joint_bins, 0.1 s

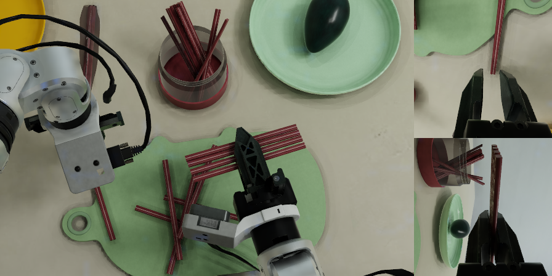R joints -27 -44 80 -35 -44 70 -12, 304 -47 105, 96 29 -1, 1 1 100, 3. L joints -84 38 -95 47 3 -54 -67, 320 137 39, -5 -2 -100, -32 95 0, 18. Camera 26 -20 833, 36 2 -93, 0 -100 -2

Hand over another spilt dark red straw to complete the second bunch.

128 128 128 128 128 128 128 0 130 126 127 130 131 128 132 62
